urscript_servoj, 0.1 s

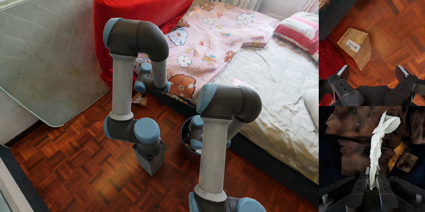R joints -145 -33 123 -187 -91 96, 322 133 189, 10 5 -99, -87 -48 -11, 8. L joints -151 -55 130 -168 -78 68, 312 630 320, -5 20 -98, -63 -76 -12, 85. Camera -194 10 1275, 43 37 -83, 66 -75 1
servoj([-2.5307, -0.5708, 2.1430, -3.2579, -1.5868, 1.6818]) # right
rq_move(230) # right
servoj([-2.6395, -0.9572, 2.2712, -2.9379, -1.3697, 1.1876]) # left
rq_move(0) # left

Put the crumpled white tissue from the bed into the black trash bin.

servoj([-2.5329, -0.5269, 2.1252, -3.2791, -1.5875, 1.6800]) # right
rq_move(255) # right
